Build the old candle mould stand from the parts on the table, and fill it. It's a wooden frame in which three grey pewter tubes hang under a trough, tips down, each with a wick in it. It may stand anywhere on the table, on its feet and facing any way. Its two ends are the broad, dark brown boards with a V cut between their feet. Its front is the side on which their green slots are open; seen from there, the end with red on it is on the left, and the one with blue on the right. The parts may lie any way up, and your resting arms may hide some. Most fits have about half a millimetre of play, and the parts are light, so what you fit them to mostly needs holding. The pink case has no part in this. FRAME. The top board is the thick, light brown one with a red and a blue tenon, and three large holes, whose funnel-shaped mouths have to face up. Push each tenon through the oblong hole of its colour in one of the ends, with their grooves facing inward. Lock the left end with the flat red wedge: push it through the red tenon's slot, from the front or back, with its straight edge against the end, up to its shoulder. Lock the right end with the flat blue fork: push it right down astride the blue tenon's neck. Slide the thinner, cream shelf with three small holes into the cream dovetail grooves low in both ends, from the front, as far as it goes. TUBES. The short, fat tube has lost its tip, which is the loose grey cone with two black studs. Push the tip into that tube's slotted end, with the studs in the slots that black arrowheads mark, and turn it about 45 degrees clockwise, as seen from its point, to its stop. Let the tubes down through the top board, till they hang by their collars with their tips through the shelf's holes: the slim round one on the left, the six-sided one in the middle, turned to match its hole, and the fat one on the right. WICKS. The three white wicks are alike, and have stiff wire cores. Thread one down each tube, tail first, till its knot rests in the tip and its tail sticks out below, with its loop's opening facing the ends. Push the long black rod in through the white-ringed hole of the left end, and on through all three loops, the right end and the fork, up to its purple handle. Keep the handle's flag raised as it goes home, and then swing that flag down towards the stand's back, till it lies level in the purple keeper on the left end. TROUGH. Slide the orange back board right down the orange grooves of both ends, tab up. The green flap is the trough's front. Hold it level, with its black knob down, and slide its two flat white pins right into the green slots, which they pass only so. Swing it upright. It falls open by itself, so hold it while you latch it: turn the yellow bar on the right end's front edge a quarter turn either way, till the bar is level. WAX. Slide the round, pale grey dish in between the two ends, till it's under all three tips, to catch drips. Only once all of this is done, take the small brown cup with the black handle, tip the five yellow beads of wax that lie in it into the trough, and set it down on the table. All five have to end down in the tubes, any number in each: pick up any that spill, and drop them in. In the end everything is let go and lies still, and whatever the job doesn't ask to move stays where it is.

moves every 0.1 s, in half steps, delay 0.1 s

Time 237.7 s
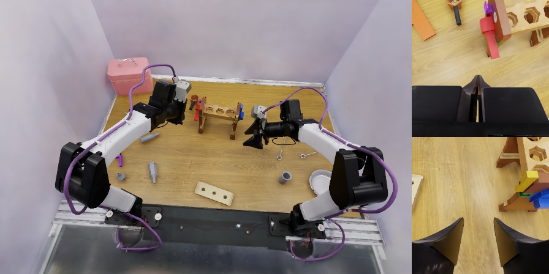C557 R537681366412544518520500598051 L476672385538566566589494455000

R478536419482512473508 L490482523523534490500
R479528433484508479500 L491486519521528492500
R483524437486512479500 L493482519521530492530
R485530437486514477500 L495480516523532492530
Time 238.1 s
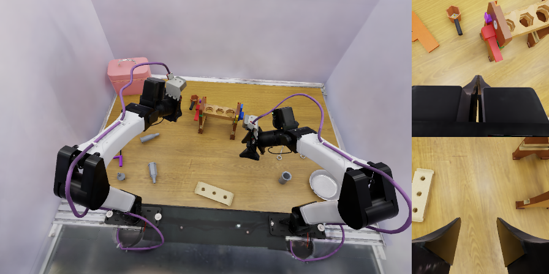C557 R532683355417554517521500598061 L473669388547559566584493446000

R480536421484514473500 L489476519525536492526
R481528437486512479500 L493484517522530494500
R488526443486516477500 L495482512523532492500
R489530439486518475500 L495482512525534492500
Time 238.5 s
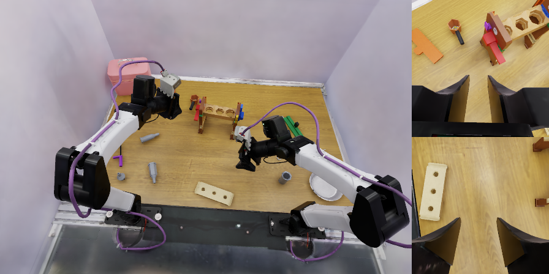C557 R528685344424563517522501597061 L471665390558551564576495436030

R484534423484518471500 L487480515527534490500
R487528439486514477500 L491488513522528494500
R492526446488518477500 L502498506516522497500
R492530442488520475500 L510508501508518499500
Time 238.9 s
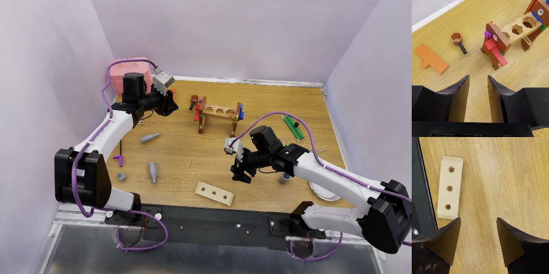C557 R524688332432572515523502597061 L468661392566541563569498428030

R487530433488520473500 L508512503506512500500
R482528425490518473500 L504516504504510502500
R489526439492522475500 L502516506504508502500
R490522453496522476500 L500518506
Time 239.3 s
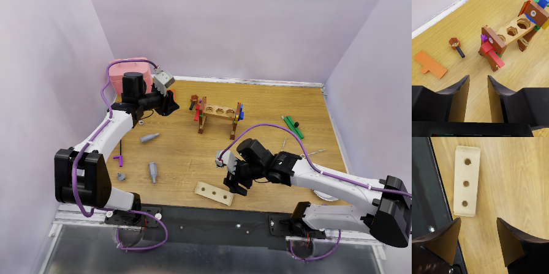C557 R521691320442581512525503597061 L469660392569539561566500425030

R492518467499522482500 L498518504
R487520487499520488500 L498512502
R482516503502518494500
R479516512502514498500
